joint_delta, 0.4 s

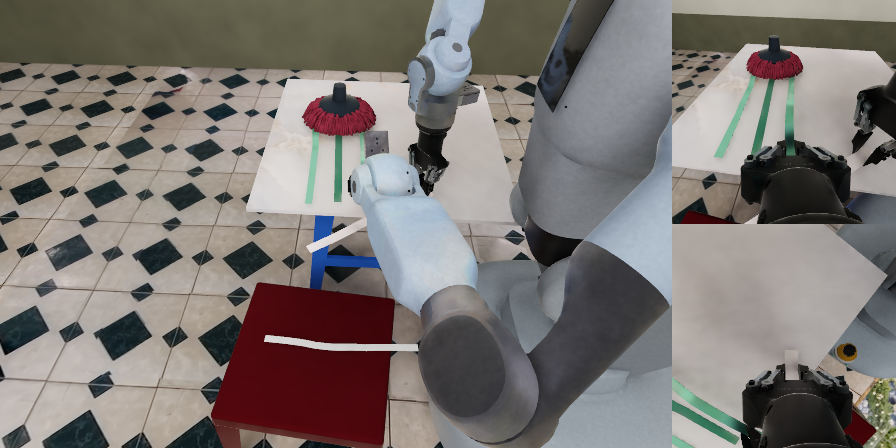R joints 22 26 -86 134 -52 44 -58, 227 -196 26, 0 2 -100, -57 82 1, 20. L joints 11 -62 53 -103 -44 35 12, 347 -194 47, 7 -76 -65, -99 -10 1, 15. Camera 367 585 692, 4 -71 -70, -100 -6 0

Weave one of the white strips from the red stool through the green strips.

R788455202435343528747489 L474501528500470484480485
